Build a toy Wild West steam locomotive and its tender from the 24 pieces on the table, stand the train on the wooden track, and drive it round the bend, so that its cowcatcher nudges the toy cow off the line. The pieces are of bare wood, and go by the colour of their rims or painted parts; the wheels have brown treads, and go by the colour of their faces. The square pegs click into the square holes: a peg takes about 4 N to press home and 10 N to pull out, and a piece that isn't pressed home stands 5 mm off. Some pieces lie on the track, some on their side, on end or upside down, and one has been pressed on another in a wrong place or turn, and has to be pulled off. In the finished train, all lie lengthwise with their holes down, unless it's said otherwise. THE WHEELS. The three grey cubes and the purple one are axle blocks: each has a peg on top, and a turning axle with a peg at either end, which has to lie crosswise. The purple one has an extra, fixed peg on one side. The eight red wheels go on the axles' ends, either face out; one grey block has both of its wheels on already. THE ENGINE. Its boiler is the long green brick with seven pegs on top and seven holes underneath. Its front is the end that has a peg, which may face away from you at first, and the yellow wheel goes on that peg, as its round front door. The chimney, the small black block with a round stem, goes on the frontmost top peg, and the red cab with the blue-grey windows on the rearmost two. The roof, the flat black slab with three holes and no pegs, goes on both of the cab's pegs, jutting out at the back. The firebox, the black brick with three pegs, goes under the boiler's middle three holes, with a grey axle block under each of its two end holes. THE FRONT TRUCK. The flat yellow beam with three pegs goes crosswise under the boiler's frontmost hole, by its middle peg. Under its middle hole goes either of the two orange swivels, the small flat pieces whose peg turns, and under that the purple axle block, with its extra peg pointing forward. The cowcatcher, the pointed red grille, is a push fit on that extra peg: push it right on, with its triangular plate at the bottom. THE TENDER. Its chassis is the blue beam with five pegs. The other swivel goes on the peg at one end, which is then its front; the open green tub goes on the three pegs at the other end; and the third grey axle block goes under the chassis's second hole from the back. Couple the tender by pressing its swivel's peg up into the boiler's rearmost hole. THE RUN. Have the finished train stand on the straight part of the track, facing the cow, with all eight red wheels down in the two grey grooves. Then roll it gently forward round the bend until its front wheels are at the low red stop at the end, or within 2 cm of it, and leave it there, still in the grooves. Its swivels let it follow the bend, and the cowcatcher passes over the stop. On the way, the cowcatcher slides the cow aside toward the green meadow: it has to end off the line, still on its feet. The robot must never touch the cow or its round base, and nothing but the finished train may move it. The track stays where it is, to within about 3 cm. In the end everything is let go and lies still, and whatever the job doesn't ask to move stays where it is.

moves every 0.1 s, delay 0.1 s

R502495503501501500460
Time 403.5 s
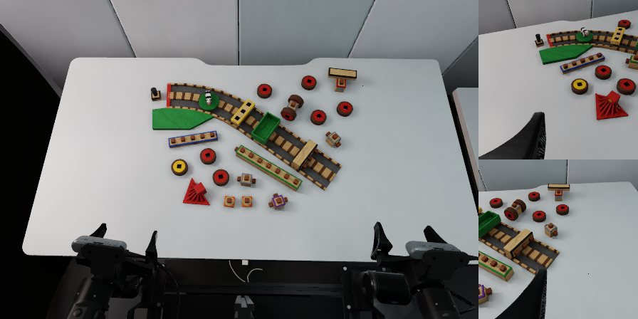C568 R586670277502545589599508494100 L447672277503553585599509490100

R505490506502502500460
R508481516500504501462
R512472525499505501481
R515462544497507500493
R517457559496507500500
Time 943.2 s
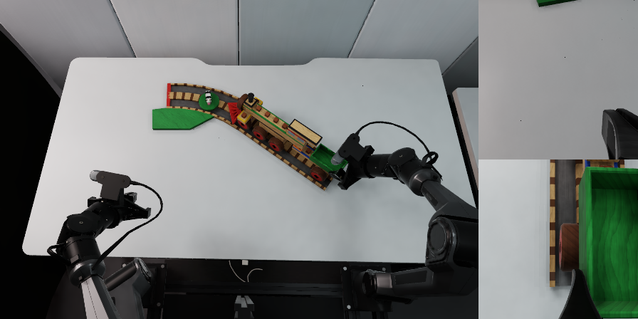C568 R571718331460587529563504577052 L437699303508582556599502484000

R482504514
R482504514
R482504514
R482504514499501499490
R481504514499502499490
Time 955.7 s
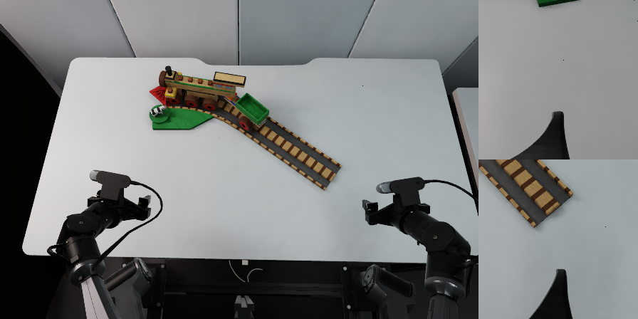C568 R590698299488583554599504515074 L437699303508582557599502484073

hold
hold
hold
hold
hold
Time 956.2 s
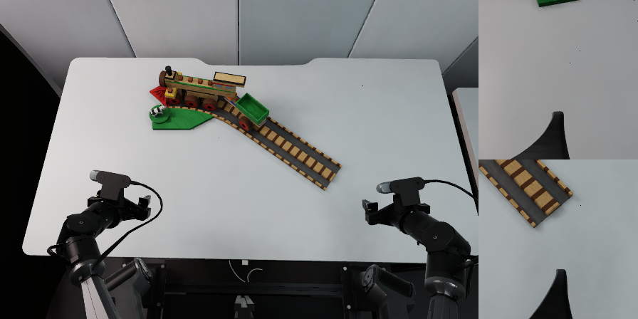C568 R590698299488583554599504515074 L437699303508582557599502484073

hold
hold
hold
hold
hold
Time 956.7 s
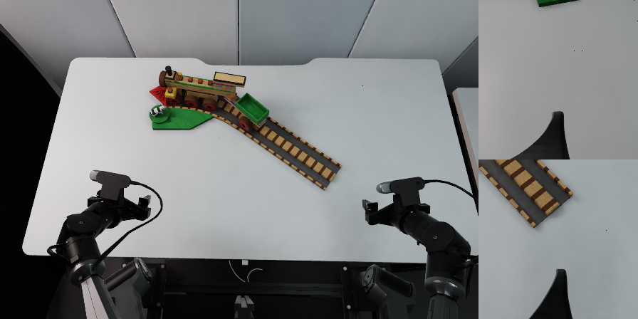C568 R590698299488583554599504515074 L437699303508582557599502484073

done
